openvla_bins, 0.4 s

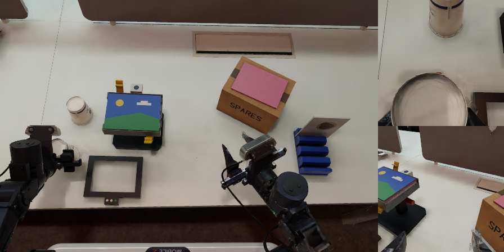R 112 42 754, -49 -70 52, 87 -43 24, 57. L -365 68 877, -6 -28 96, 100 2 6, 59. Camera 957, 6 -41 -91

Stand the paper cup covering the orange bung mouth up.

128 128 128 128 128 128 168 128 139 121 128 128 128 164
